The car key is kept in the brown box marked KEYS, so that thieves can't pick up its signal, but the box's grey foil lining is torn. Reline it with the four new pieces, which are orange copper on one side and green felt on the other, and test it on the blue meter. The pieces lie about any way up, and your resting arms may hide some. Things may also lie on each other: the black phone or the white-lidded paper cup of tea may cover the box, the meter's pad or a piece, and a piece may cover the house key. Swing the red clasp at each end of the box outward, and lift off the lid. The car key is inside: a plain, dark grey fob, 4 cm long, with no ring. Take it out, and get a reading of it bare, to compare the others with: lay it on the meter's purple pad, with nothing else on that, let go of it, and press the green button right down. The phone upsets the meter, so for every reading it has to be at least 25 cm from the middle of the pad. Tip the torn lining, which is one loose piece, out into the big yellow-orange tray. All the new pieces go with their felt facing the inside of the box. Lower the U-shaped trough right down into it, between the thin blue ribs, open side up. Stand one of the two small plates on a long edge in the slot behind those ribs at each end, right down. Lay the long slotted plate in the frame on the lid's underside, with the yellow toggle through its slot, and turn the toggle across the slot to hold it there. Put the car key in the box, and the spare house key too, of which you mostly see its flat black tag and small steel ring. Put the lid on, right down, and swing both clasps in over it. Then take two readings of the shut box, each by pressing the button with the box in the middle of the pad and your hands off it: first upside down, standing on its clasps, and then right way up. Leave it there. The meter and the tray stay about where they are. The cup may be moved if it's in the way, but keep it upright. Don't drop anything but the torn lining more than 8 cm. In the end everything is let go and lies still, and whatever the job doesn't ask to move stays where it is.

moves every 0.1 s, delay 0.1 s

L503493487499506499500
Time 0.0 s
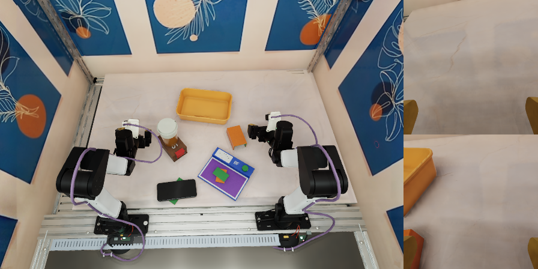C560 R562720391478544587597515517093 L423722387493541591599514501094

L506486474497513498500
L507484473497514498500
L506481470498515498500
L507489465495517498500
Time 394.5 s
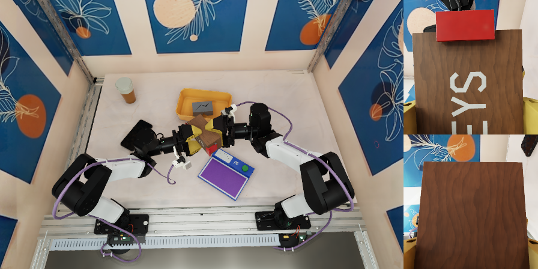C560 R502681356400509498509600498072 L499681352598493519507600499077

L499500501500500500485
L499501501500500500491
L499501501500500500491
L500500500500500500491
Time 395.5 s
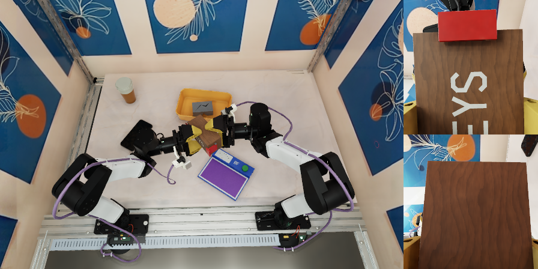C560 R502680356400508499508600499091 L499682352598494519506600497076

R499503499 L499496499
R499503499 L499496500
R500503499 L500496499
R516496498503506501500 L500496499
R532489497506512502500 L500496500
R548513501509517493500 L499497500
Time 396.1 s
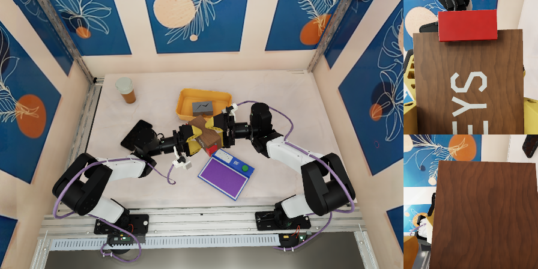C560 R505679355400508503508600500091 L499681352598493518507600499076

R554539507511519483500
R547560521516517468500 L493504499
R540581528514515455500 L487500497
R536581525512508450500 L488497497
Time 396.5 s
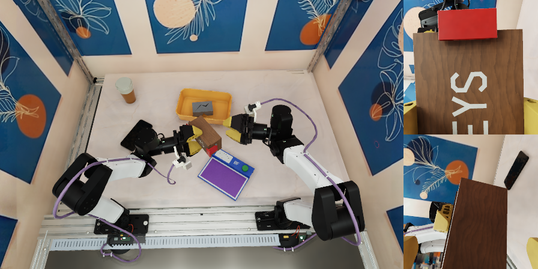C560 R519679361404517524522595520091 L499683352598496519505600496076

R538575517510501449500 L491492496503500497490
R542572502505493450491 L496486495505501496490
R543569490501487450491 L497484494506501496490
R545562477496480452482 L497513493488496512490
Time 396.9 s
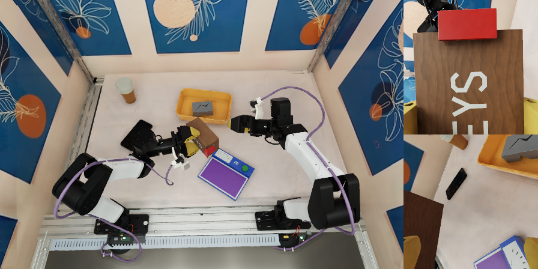C560 R530692371424553537565566538083 L497686353598498520504600494076

R545557467493475454482 L497543491470490527490
R546549458489470458482 L497559483462487540490
R546543450485466460482 L499567478459487548490
R546535445482464464482 L502551477462489545490
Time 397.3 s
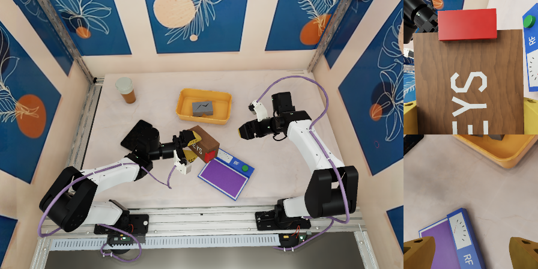C560 R541699369442576529575537554058 L497696349593526524482593467076

R546528442479462467482 L503531476466490539490
R543523447479466471482 L507517475468491534490
R539519453479470474482 L511514474466492532490
R527517462480479482482 L512516471464492532490
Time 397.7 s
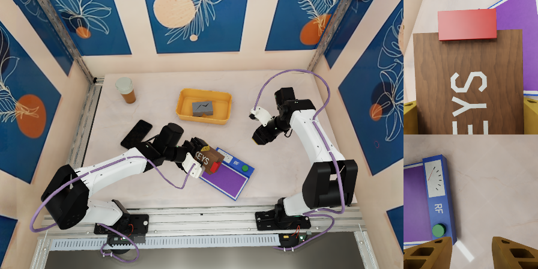C560 R552701362463592513564515575030 L501704342574566515455565439076

R517515469482487489483 L510518468463492533490
R511515472482493493486 L510518468464492534490
R508515474483496496489 L510517470465492534490
R506515475483497497494 L523521482473495526490
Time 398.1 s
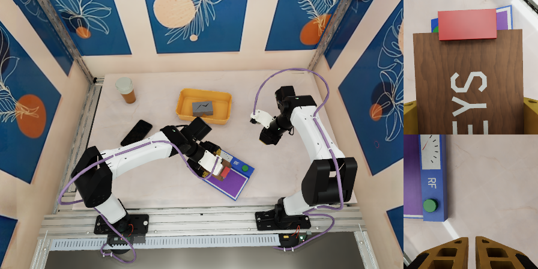C560 R556700360472596508556510582003 L509708337551586494445527421076

R505516475483498497500 L535525491481499517490
R504516476483499497500 L524530492487500511490
R504516476483499497500 L509530488490500508490
R504513477485499498500 L497518486491500505490
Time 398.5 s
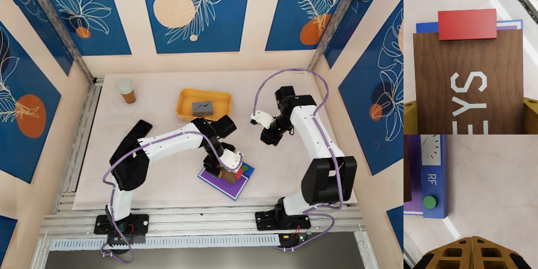C560 R557702359473596505555512582000 L520716338537591483444507417076

R503508480488499499500 L496509487493500504490
R502504483491499499500 L496508487493501503490
R501503487493500500500 L496508487493501503490
R500503492496500500500 L496508487493501503490
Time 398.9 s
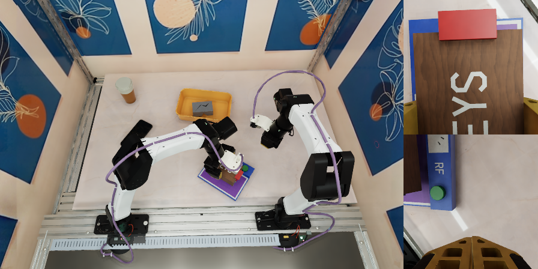C560 R558704356474596496555518582000 L520718338536592482444506417076

R500502495 L496508487493501503490
R500502497 L496508487493501503490
R500502498 L496507488494501503490
L496505490495501503490
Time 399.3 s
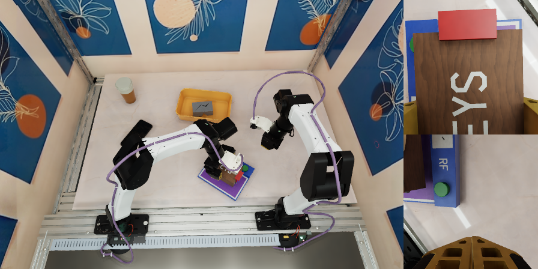C560 R558704354474596494555520581000 L520719337536591480444504417076

L497501493497500502490
L497500495
L498499498
hold
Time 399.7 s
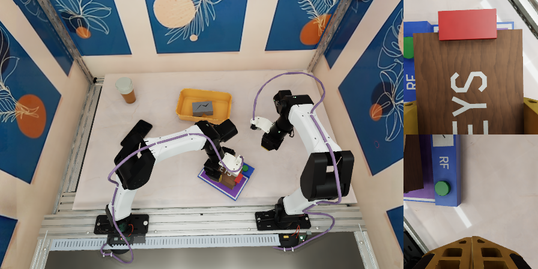C560 R558704354474596493555521581000 L520720335534591477444500417076

hold
hold
hold
L500498501
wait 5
L501503500
L501506499499500499490
L501509499
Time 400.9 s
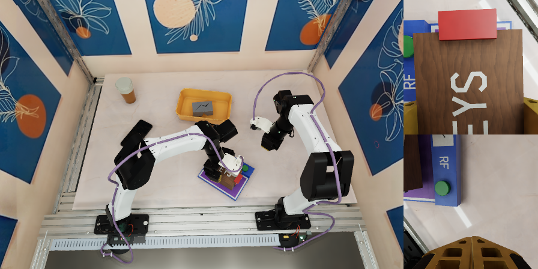C560 R558705354474596493555521581000 L519720334533591476444499417076

L502508499
L503508501499500499490
L505508502
L506510502
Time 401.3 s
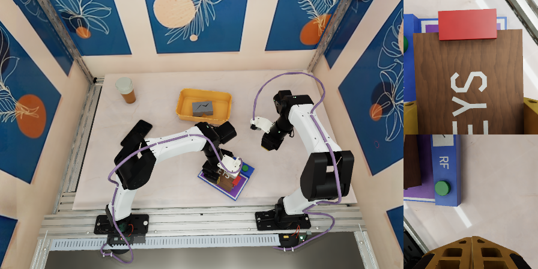C560 R558705354474596493555521581000 L518722333532591475444497417076

L506512502
L506512503
L506510503
L506509503
L506508503
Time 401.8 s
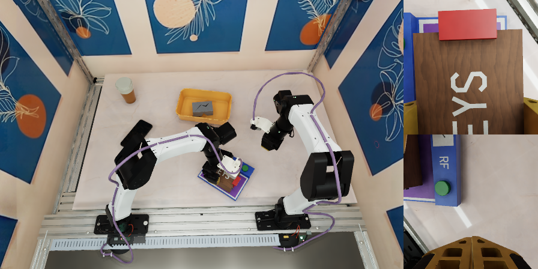C560 R558705354474596493555521581000 L518723333532591475444496417076

L506508503500500498518
L506507503500500498518
L504507503500500498513
L501509503
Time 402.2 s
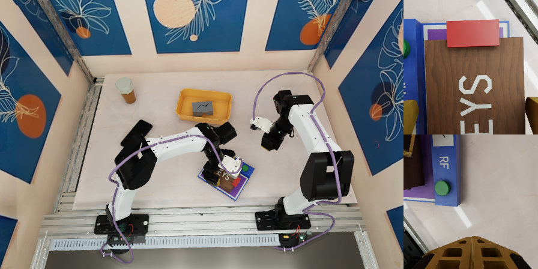C560 R558705354474596493555521581000 L520723333535590474444499417093

L498509502
L496509501
L496506501
L496502501
